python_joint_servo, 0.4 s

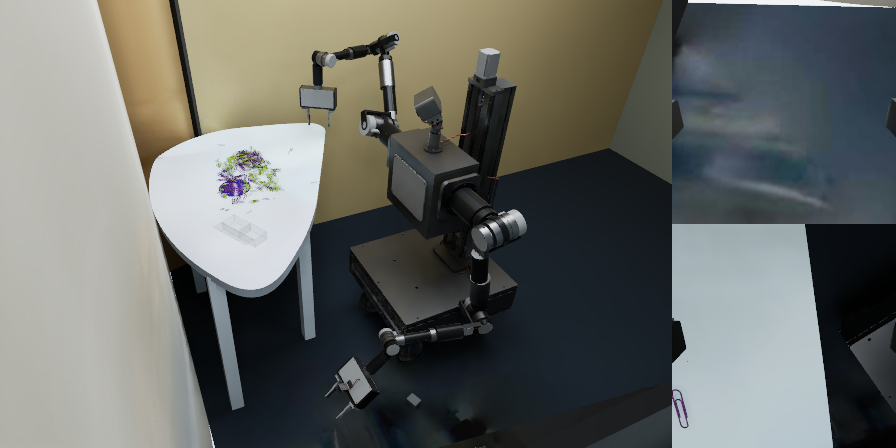R joints 108 48 -76 -114 -33 -98 -27, 276 -565 89, 0 1 -100, -80 60 1, 82. L joints -80 -90 103 -100 14 45 -18, 633 399 -470, 73 -1 -68, 0 -100 2, 82. Torso joints 151. Base. Head -31 33. Camera 1048 1337 1114, -32 -72 -61, -91 41 0
right.servo_j([1.884, 0.830, -1.320, -1.982, -0.574, -1.709, -0.474])
right.gripper.move(0.082)
left.servo_j([-1.403, -1.567, 1.791, -1.753, 0.241, 0.792, -0.314])
left.gripper.move(0.082)
torso.move(0.151)
base.move(0.000, 0.000, 0.000)
head.move(-0.537, 0.576)

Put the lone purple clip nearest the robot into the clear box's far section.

base.move(0.019, 0.002, 0.003)
head.move(-0.536, 0.576)
